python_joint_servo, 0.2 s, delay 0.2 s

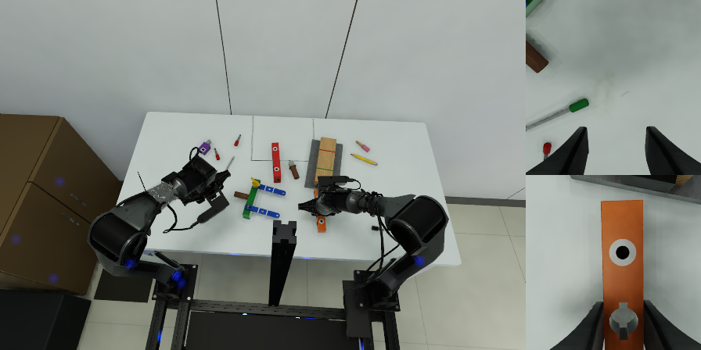R joints 41 93 -40 -24 29 59, 243 -150 47, 26 1 -97, 4 -100 0, 26. L joints -28 80 -50 15 59 104, 244 222 140, 20 13 -97, -63 78 -3, 41. Camera -179 21 1016, 49 3 -87, 4 -100 -1
right.servo_j([0.723, 1.625, -0.690, -0.412, 0.507, 1.023])
right.gripper.move(0.026)
left.servo_j([-0.483, 1.389, -0.877, 0.256, 1.022, 1.821])
left.gripper.move(0.041)

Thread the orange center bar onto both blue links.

right.servo_j([0.920, 1.754, -0.887, -0.476, 0.644, 1.456])
right.gripper.move(0.000)
left.servo_j([-0.406, 1.398, -0.908, 0.178, 1.024, 1.660])
left.gripper.move(0.042)
